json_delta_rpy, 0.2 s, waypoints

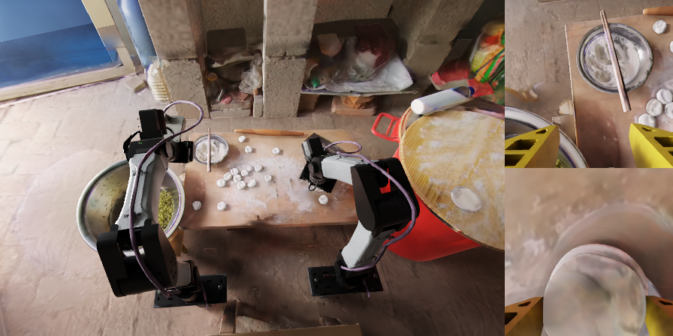R 341 -216 17, 34 -23 -91, -56 -83 0, 65. L 374 245 204, 62 -9 -78, -14 -99 0, 48. Camera -130 49 852, 54 -3 -84, -7 -100 -1

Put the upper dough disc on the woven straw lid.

{"right": {"position": {"x": 2.9, "y": 0.4, "z": 8.5}, "rotation": {"roll": -0.1, "pitch": -1.5, "yaw": -0.1}, "grip": 0.67}, "left": {"position": {"x": -0.1, "y": 0.0, "z": 0.0}, "rotation": {"roll": 0.0, "pitch": 0.1, "yaw": 0.0}, "grip": 0.52}}
